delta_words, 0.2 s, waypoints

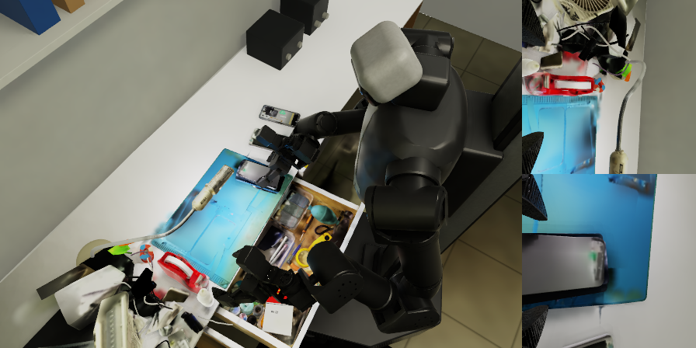R 1 1209 744, -49 85 21, 40 0 92, 92. L -101 1021 333, -71 59 38, 48 2 88, 92. Camera 1261, 0 85 52, 100 0 0

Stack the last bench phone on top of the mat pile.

R right 21 up 18 away 39 ccw 1 open 1
